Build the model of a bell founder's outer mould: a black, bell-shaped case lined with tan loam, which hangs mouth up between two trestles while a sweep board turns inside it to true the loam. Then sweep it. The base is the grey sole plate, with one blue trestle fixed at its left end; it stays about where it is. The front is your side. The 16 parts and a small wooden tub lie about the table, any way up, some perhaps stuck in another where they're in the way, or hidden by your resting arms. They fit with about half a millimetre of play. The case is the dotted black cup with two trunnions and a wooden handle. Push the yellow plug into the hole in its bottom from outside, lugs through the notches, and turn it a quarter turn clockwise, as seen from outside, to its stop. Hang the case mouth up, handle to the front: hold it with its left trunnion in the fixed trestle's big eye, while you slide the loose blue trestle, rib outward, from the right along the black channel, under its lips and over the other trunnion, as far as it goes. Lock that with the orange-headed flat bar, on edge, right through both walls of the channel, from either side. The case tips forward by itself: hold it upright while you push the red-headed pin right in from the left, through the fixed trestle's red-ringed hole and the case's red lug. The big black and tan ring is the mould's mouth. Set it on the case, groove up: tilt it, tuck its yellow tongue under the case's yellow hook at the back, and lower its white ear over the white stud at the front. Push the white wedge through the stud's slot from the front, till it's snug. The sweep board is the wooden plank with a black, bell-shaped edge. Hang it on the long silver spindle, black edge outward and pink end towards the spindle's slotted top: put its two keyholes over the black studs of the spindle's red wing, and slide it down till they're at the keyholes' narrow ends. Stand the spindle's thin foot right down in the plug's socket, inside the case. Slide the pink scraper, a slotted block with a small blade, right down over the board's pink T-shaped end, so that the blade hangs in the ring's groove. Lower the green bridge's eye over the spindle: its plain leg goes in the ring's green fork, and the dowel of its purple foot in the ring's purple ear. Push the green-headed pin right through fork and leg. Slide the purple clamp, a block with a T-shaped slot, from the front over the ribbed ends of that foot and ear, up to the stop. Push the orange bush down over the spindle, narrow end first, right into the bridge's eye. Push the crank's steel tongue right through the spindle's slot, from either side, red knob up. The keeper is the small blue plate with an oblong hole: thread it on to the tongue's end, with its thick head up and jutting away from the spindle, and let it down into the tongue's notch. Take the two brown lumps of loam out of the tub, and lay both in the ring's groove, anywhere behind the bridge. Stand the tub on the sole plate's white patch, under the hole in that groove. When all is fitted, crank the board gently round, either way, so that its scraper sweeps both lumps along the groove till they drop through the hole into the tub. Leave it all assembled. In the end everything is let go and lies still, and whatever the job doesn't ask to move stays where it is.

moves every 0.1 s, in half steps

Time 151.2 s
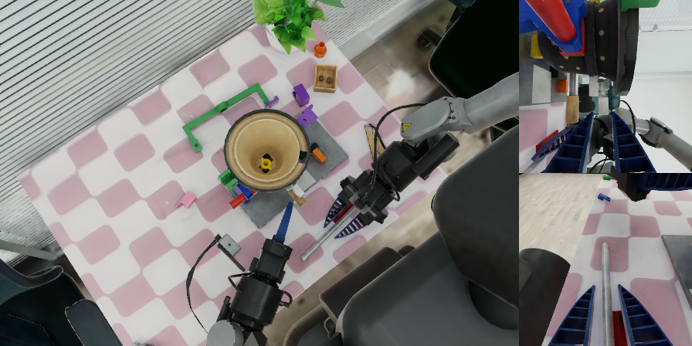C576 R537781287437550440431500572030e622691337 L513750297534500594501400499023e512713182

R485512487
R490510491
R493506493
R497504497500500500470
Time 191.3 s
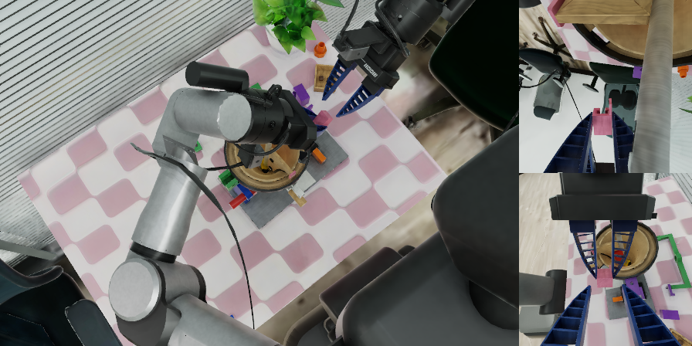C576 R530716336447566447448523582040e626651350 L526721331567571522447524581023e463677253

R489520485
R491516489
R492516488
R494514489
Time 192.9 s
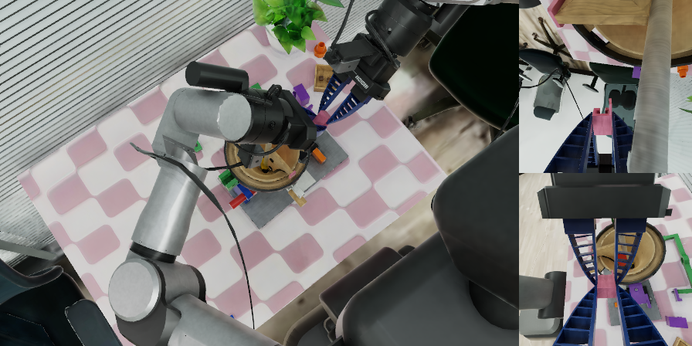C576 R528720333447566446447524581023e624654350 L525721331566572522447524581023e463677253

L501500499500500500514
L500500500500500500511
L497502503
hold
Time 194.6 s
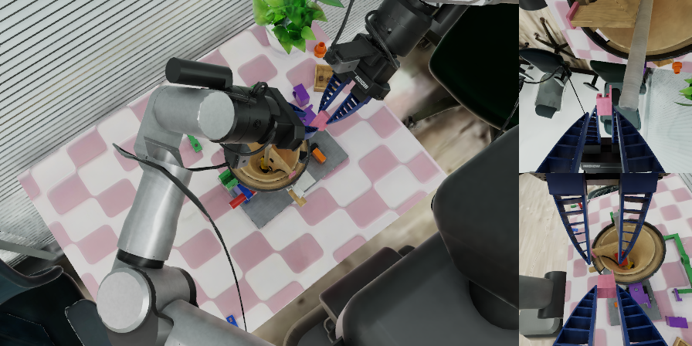C576 R528720333448567446447524581023e623654350 L520715329567571522447524581035e460673250

R495500493510484501490 L479488484
R488498484517470502490 L457474470
R486500479524458503490 L441464458
R480498474529450504490 L422470449
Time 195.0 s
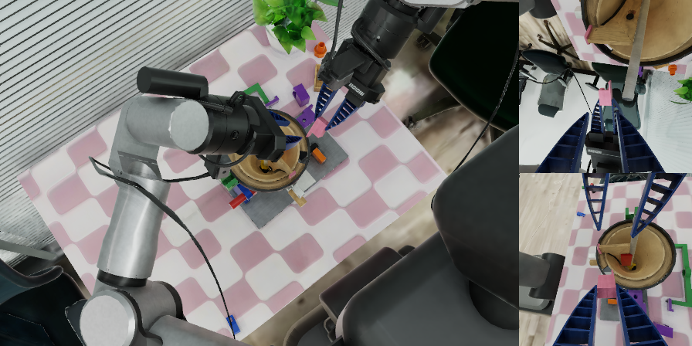C576 R526721330460574445428512568023e615653352 L510709321567571521448524582035e456670243

R480500474529450504490 L418480442
R479498473529448504490 L415500439
R480498474530448506490 L416512438e487508437
R479498473530448506490 L422528443e493516445
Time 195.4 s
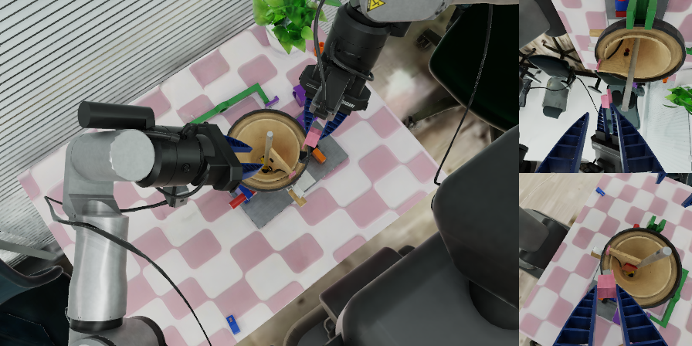C576 R522722325477584451408497538023e602651352 L493709309566572521448524582035e452669231

R481498470530448503490 L428536451
R480498468530448503490 L449532464
R481498470530446503490e434460486 L466522478
R481500470530446503490e437454483 L485510489
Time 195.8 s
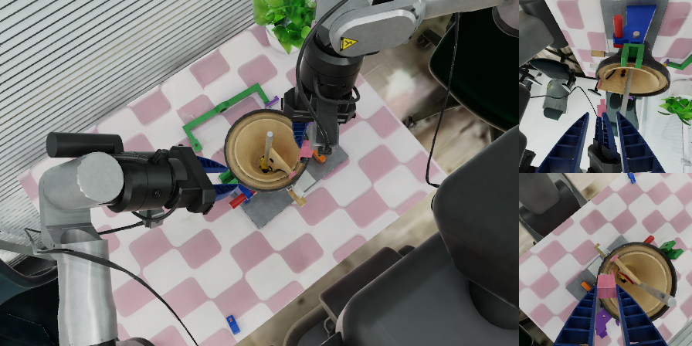C576 R519722320492593465400491500023e589646350 L484715302566572522447524582035e451671225

R482500473531448504490 L494504497
R482500473530448506490
R483500471530446503490
R483500471530446503490e442454466
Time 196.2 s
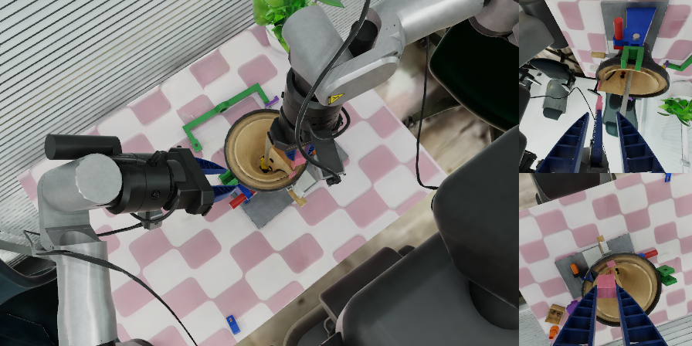C576 R514723315498599485408492461023e577640346 L484715302566572522447524581035e451671224

R484500470530448503490e446446462
R489508479527458503490
R489516482520466502490
R495520488510482501490
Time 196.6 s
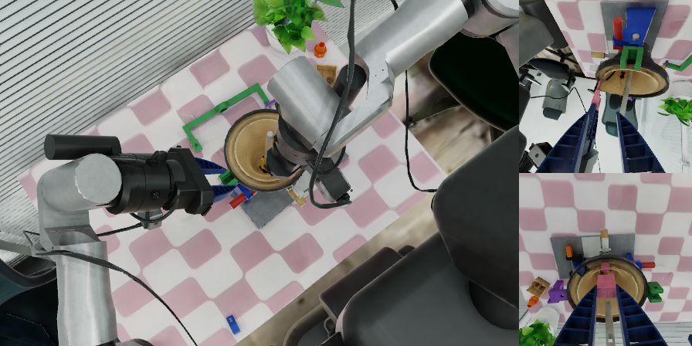C576 R512725311498600501422499437023e569634340 L484715302566572522447524581035e451671224

R500518492503492500490e488486489
R503510497e495484493
hold
hold
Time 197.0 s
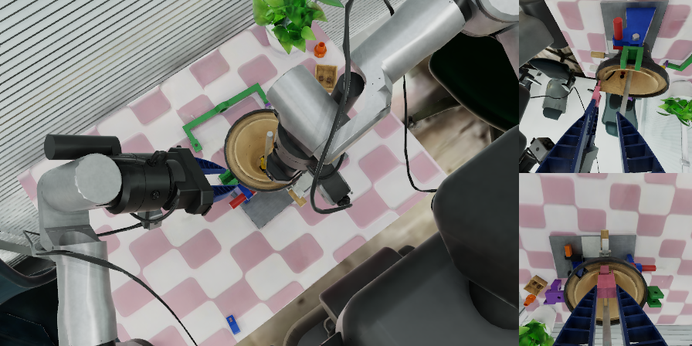C576 R512726311498600502424500435023e568633339 L484715302566571522447524581035e451671224

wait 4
R503504500
R506506503500502497490
R504508504
R503510503
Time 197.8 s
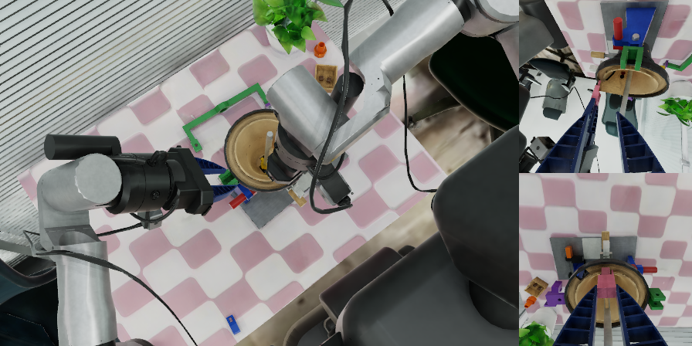C576 R512727311499600502424501436023e568633339 L484715302566571522447524581035e451671224

R501508501
R499504501
Re498492496
Re498492496
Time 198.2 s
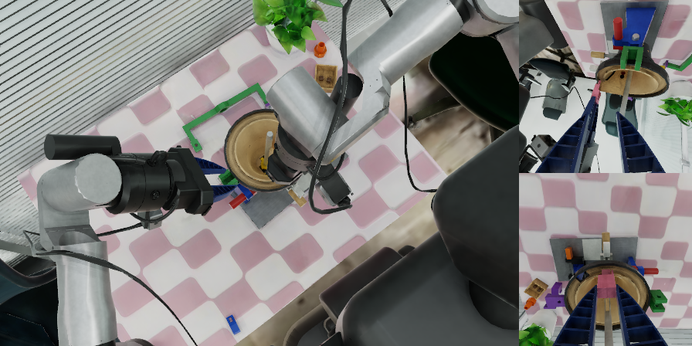C576 R513728311500600502423501436023e567633338 L484715302566571522447524581035e451671224

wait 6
R500500497
hold
hold
hold
hold
R500502500
R500506500
R500508500
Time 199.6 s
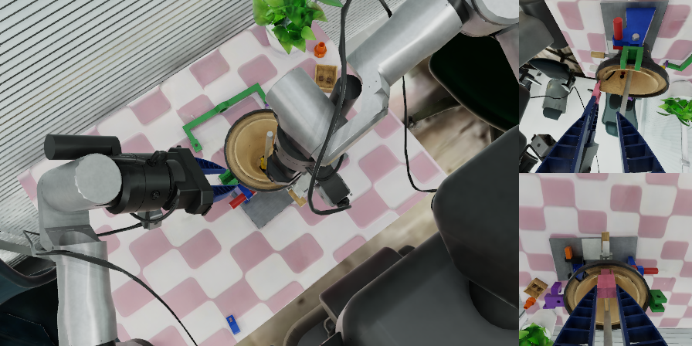C576 R512729311499600502423501436023e567633338 L484715302566571522447524581035e451671224

R501510501
R501510501
R501508501
R499508501499500499490
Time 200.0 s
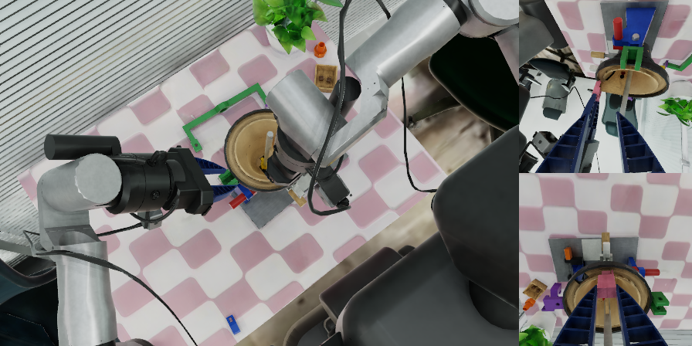C576 R512730311499600502424501436023e567634338 L484715302566572522447524581035e451671224

R497510503
R499512501
R499512501
R499512501
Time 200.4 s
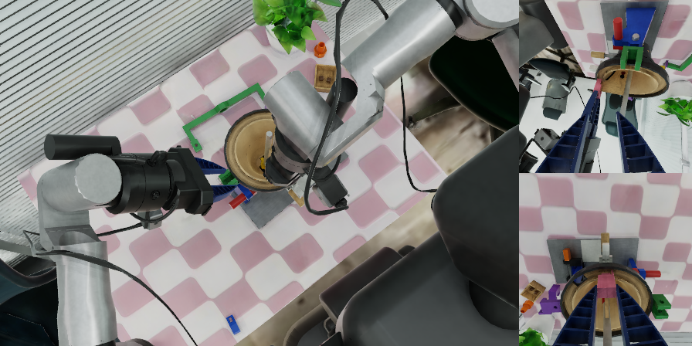C576 R512732311500600501424501436023e566635338 L484715302566572522447524581035e451671224

R500510503
R500510503
R499510501
R499510501
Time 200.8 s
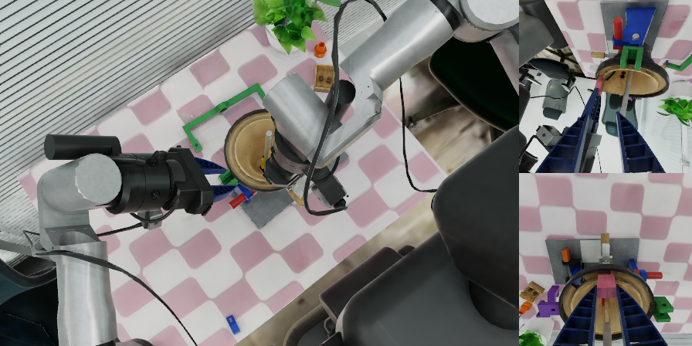C576 R512734311500600501424501436023e566636338 L484715302566571522447524581035e451671224

R500506503
hold
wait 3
R500502503499500499514
R500502503499500499509
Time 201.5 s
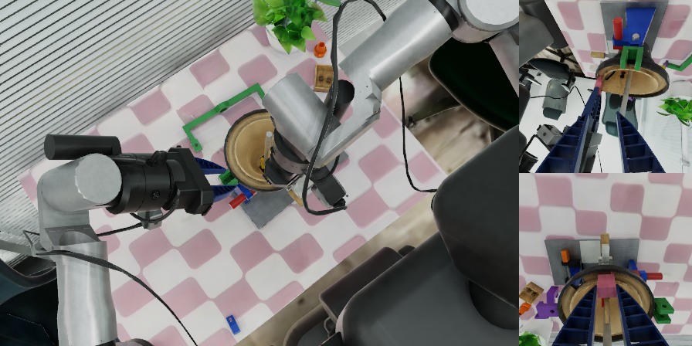C576 R512734311500600501424501435028e565636338 L484715302566572522447524581035e451671224

R500502503500500500506
hold
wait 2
R503490500
R503478500
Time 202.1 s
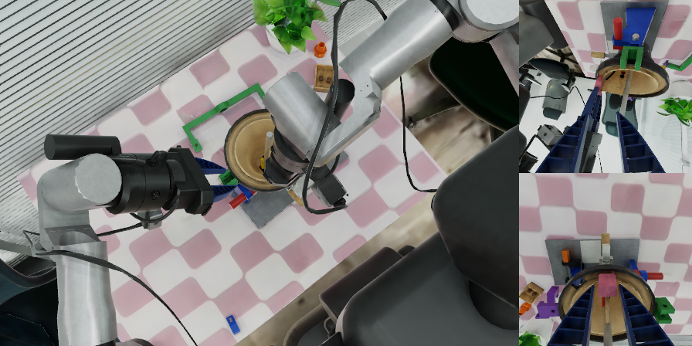C576 R512734311500600501424501435031e566636338 L484715302566572522447524581035e451671224

R500456500
R497442500
R496460502
R497486500
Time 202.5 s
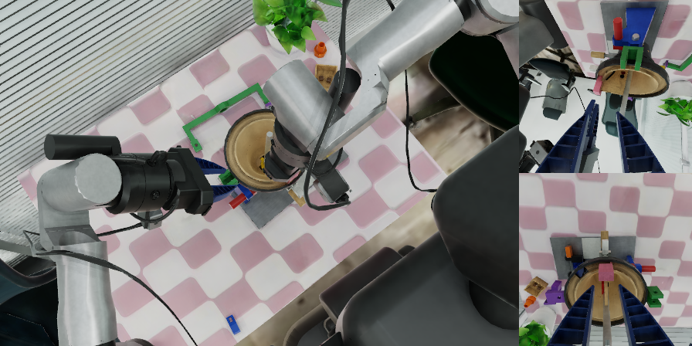C576 R512726311500600501424500435031e567632338 L484715302566572522447524581035e451671225

hold
hold
L492492512502506504495
L484484523505514510495
L469470550511528521500
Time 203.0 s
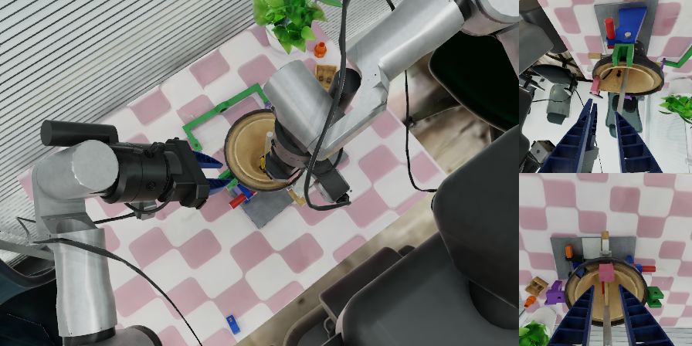C576 R512726311500600501424501435031e567632338 L481713305564575518453519586031e452669232

L457462569514538529500
L456466579516542533500
L456478576516544533500
L458496570514544532500
